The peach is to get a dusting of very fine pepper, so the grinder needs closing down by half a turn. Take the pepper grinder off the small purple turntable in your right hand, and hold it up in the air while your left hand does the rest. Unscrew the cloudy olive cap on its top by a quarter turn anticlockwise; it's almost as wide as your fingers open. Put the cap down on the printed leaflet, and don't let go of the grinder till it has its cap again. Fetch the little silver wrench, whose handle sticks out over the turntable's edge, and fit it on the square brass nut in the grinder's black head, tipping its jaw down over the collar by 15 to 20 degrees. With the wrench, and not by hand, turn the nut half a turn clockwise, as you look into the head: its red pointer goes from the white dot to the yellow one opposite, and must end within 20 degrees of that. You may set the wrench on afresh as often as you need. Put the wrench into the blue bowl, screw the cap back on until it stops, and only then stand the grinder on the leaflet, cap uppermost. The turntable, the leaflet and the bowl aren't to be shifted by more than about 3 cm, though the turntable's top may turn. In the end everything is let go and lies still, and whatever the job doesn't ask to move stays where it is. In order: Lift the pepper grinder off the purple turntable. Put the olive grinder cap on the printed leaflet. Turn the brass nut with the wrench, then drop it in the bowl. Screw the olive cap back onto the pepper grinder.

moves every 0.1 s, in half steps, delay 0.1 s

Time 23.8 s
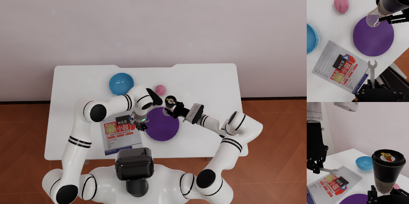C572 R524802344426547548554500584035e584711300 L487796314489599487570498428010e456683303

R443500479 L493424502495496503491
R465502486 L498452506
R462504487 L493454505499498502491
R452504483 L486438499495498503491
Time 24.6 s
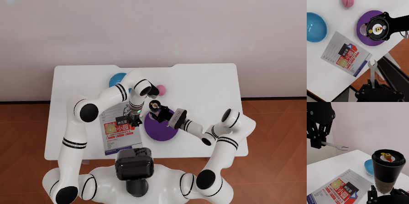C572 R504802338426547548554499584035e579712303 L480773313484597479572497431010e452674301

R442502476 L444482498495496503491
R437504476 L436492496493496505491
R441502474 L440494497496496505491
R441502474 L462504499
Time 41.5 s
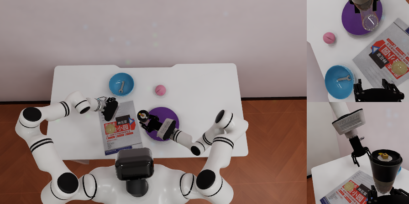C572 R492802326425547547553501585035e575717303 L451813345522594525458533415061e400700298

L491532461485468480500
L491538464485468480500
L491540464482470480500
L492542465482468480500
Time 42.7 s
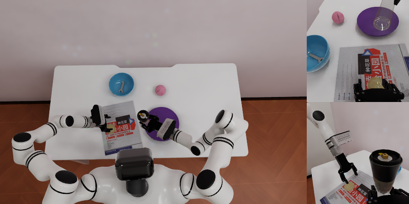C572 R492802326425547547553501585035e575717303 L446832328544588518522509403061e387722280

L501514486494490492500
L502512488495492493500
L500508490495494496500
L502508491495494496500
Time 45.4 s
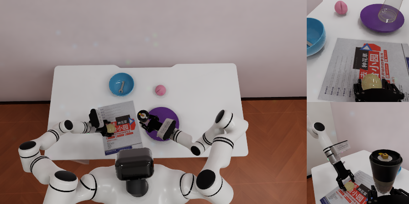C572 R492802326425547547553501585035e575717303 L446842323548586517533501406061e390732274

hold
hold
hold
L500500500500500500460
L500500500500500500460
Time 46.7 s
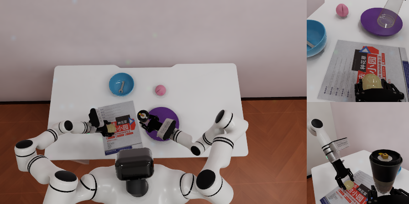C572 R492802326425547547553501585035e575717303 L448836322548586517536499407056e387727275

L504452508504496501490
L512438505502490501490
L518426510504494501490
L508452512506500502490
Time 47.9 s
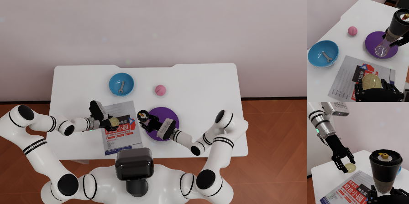C572 R492802326425547547553501585035e575717303 L457803324543586526552499415056e400682296

L522448508503494500490
L523440503502490501490
L535426511504492498490e540432483
L522450508503494500490e521454484
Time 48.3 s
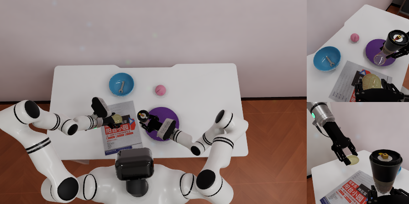C572 R492802326425547547553501585035e575717303 L462792325542586529557500418056e409670296

R494500501 L519452505502492501490
R486500501 L524440502500488500490
R480500502 L531430507503490500490
R486500499 L520454504
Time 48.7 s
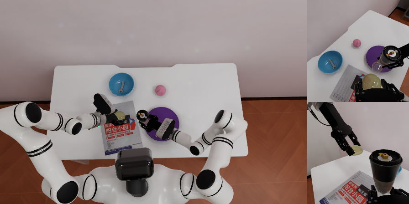C572 R491802326425547547554501584035e574718304 L466781326539586533563500423056e416659292

R466502500499500502490 L527460504500494500490
R446502502 L530460504499488502490
R452500499 L531466507503492500490
R463502498496498502490 L520488498
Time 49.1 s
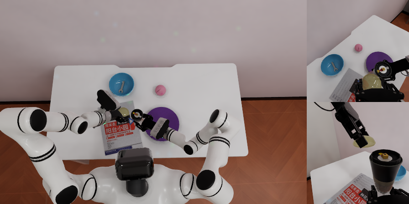C572 R484802327425546547554502584035e570719305 L472772328537586535569500427056e423651287

R466502500 L510498498500498500490
R467500499 L508500499
R473502498 L507500501500498500490
R477502499 L506500502
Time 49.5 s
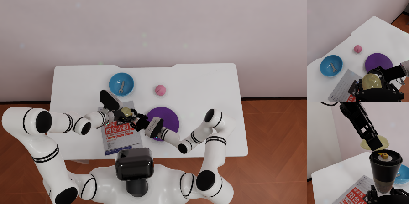C572 R478802327424546546553503584035e565720306 L474771327537586536570500428056e427650286

R483500499 L504498501
R486500499
R484500500
R483500499
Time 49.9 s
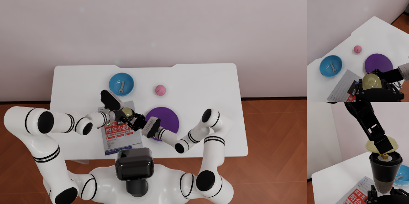C572 R475802328424546546553503584035e563721306 L475771327536586536570500429056e428649286

R484502497499500502490
R490502500
hold
hold
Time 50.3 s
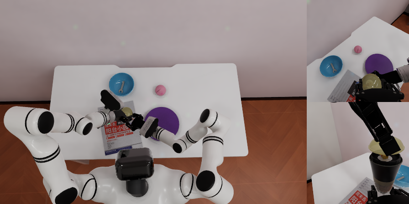C572 R472802328424546546553504584035e561721306 L475771327536586536570500429056e428649286

hold
L500506500
L499512502
L497514500
L500514500
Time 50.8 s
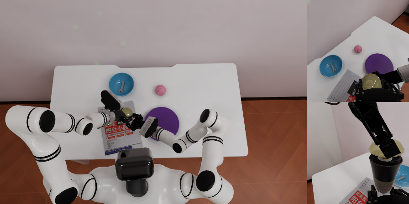C572 R472802328424546546553504584035e561721306 L475773327536586536570500429056e429650287

L500514503
L500510503502498501490
L500510503
L501512498
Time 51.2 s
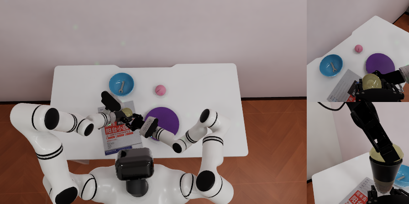C572 R472803328424546546553504584035e561721306 L475775328536586537571501430056e431652289

L501514498
L500514500
L500510500
L498504499
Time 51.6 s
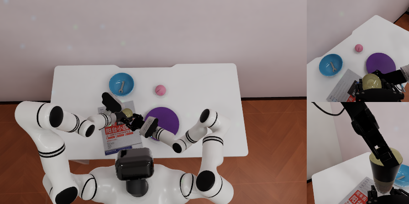C572 R472803328424546546554504584035e561721306 L475777328536586537571501430056e432654291

R498496499 L500500500
R498496499
R498496499
R498496499 L498498499
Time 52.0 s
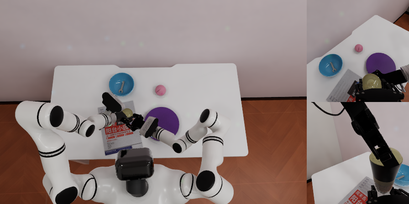C572 R473803328424546546554504584035e561721306 L475777328536586537571501430056e432654291

R498496499
L498496499
hold
hold
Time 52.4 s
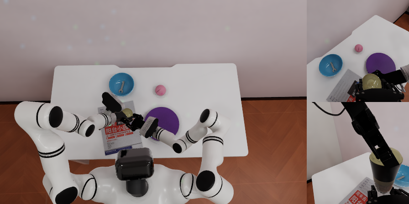C572 R472802327424546546554504584035e561721306 L475777328536586537571501430056e432654291

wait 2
L500500500500508500490
L501500498500518500490
L500500500500528500490
L499500502500536500490
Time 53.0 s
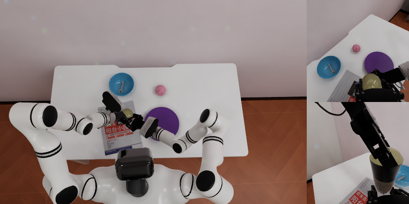C572 R472802327424546546553504585035e561721306 L476777327539586534563501423056e426655291

L495500503500538497490
L492500504500536497490
L486502507500534500490e407568493
L488504505499534502490
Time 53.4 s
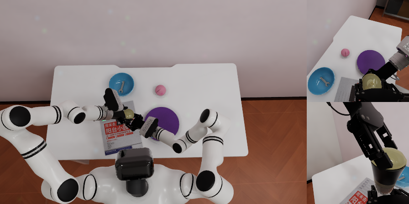C572 R472802328424545546553504584035e561721306 L477776326548585520537501407056e406665291

R501504498 L487506503497534500490
R503506500 L490508500497536500490
R503506500 L500500500500500500490
R503504500 L500500500500500500490
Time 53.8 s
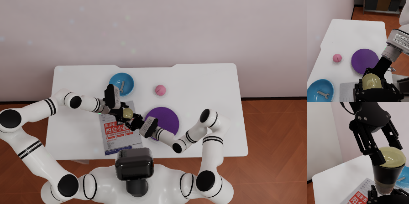C572 R472802327424546546553504585035e561721306 L476776327551585509516501401056e397676291

L501496498504516501490
hold
hold
hold
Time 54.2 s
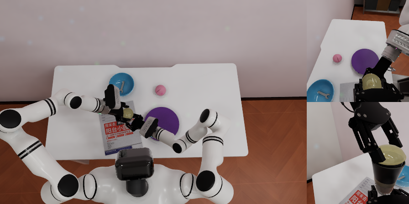C572 R472803327424546546553504584035e561721306 L476776327552585509512503401056e397676291

L498502499500508500490
R499498502500496500490 L498502499500516500490
R500498500500492500490 L498504499498524499490
R502500501503490500490 L500504500498534499490
R500502500500490500490 L498504499497536500490
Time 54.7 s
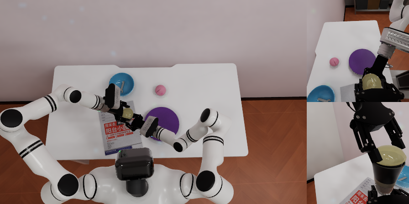C572 R472802327422546543550504586035e562720306 L476775327553585501496504400056e397680293

R500502500500490500490 L498504499497536500490
R503500500501488498490 L500502497497536500490
R503500500501490498490 L500502497499536502490
R503502503501490498490 L500502500500536500490
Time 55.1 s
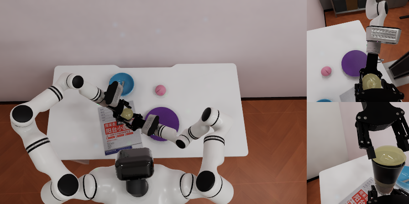C572 R472802327419545537544504590035e563719307 L476776326551585486469503405056e403687299

R502502501498490499490 L500504500500538500490
R502502501501490498490 L500504500499536502490
R503500500501490498490 L501502498499532502490
R503500500500488500490 L501502498499526502490
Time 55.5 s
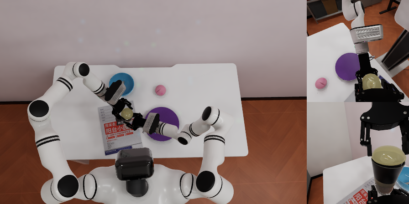C572 R472802327417545532538504592035e563717307 L476776326546585473444503417056e413692304

R502502501501488498490 L500504500500522503490
R502502501501490498490 L500504500502522501490
R502500501501490498490 L500502500500520500490
R502500501501492498490 L500502500499514502490
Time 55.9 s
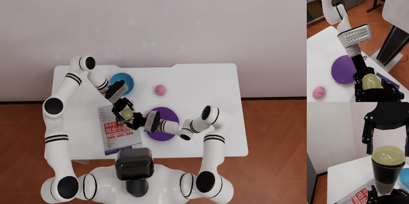C572 R472802326415545525531505595035e562715308 L476776326540585465431504428056e422695307

R502502501501494498490 L500502500500510503490
L500502500502506501490
hold
hold
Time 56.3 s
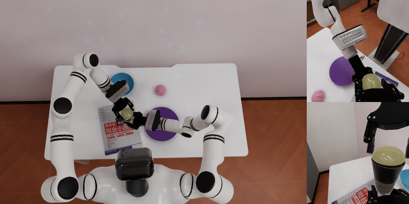C572 R472802327414546523528504596035e561714308 L476776326538585463427503432056e428697308

hold
R500500500500494500490
R501500498500486500490
R500500500500484500490
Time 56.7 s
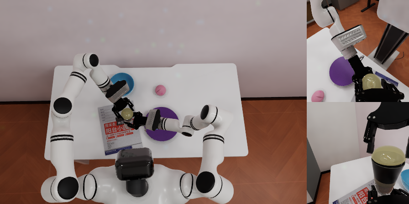C572 R472802326413546520525505597035e560714308 L476776326538585463427503432056e428697308

R500500500501484498490
R500500500503490500490
hold
hold
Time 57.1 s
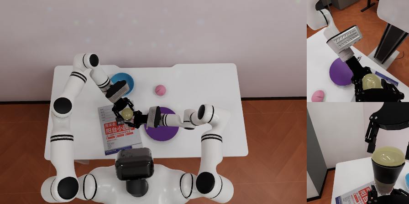C572 R472802326412546513516504599035e558713309 L476776326538585463426503432056e428697308

hold
hold
R500500500498494499490
R501500498500488500490
R500500500503484500490
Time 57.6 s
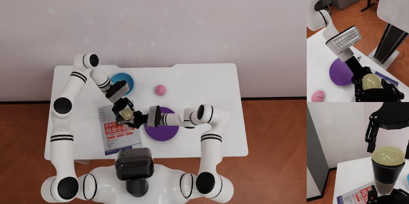C572 R472802326412546510513505599035e557714309 L476776326538585463426503432056e428697308

R500502500500484500490
R499502502501490498490
hold
hold
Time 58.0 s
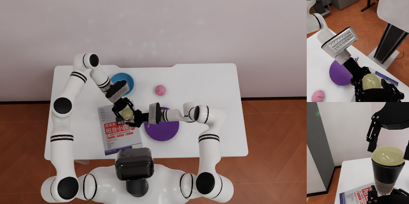C572 R472802326411546502505504600035e554715309 L475776326537585463426503432056e428697308

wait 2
R500500500500492500490
R501500498500486500490
R500498500502484501490
R498498499502484501490
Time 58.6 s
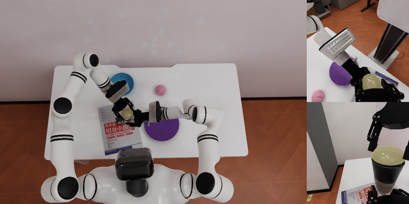C572 R472802325411546496498505600035e552716309 L476776326537585463426503432056e428697308

R497498500502492501490
hold
hold
hold
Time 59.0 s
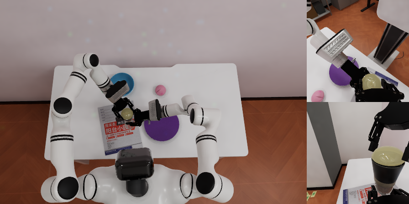C572 R472802325412546492493504600035e551718308 L476776326537585463426503432056e428697308

R500500500500494500490
R500500500500486500490
R500500500502484501490
R498500499502484501490
R500502497500490500490
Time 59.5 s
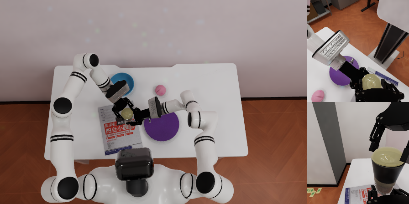C572 R472802325413546483483504599035e549723306 L476776326537585463426503432056e428697308

hold
hold
hold
hold
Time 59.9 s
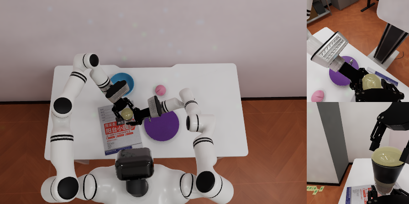C572 R472802325413546481481504598035e548727304 L475776326537585463426503432056e427696308

L502494501
L502486501
R500500500500504500490 L500482500500494500490
R499500502500508500490 L502482501500488500490
R501496506500508500490 L499488504500490500490
R499496507501514498490 L499494504501478498490
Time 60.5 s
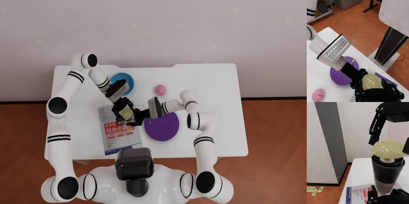C572 R472803325413546483483505599035e549724306 L476773325539585464430502429056e423694307

R499498504501522498490 L500498503501464498490
R501496506501528498490 L493498505503462500490
R503496505500532497490 L495498506503462500490
R503496503497534497490 L496498505501462498490
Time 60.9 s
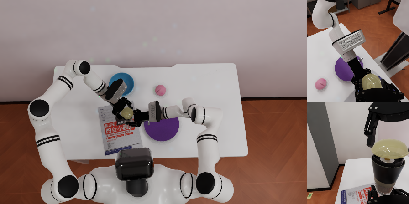C572 R472802326411546499500503600035e553716309 L476772326546585475449502414056e411689303

R503496503498534499490 L495500506500462500490
R506498499498532499490 L495500506502462501490
R507500495497532497490 L496498505503462500490
R504500495497532497490 L495500503503462500490
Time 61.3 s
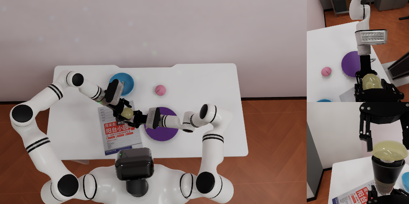C572 R472802328414547520523501597035e560713309 L477772326552585488476501403056e401684297

R502500491494532498490 L493500505502462501490
R500498490494532498490 L496498505502462501490
R497496487494532501490 L498498506504462501490
R496496486496526502490 L499498504504462501490
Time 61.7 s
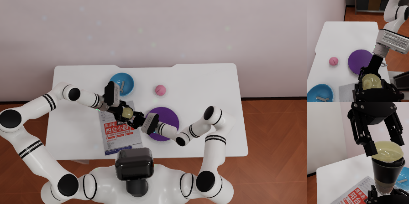C572 R473802329423548541547500588035e564717307 L476773327552585503506500400056e397677292

R493498484497522500490 L497496503502464501490
R490496484497514500490 L497494503502474501490
R490496481497508500490 L497496503502482501490
R491494485 L500498503500492500490
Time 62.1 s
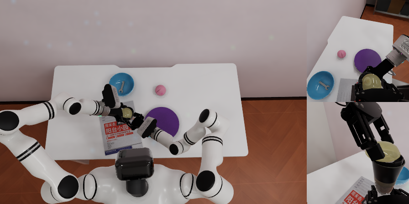C572 R474802329431549553561500579035e561722306 L475773327549586515530500405056e398669289

R490494484 L503498503
R491494485
R491494485
R491494485
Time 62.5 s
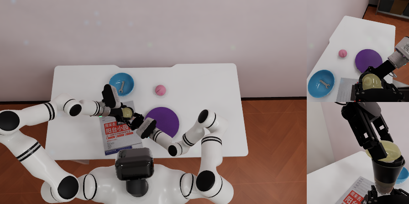C572 R474802329432549554562501578035e560723306 L475773327549586516532500405056e399668289

R494496492
R497498495
R498498496
hold
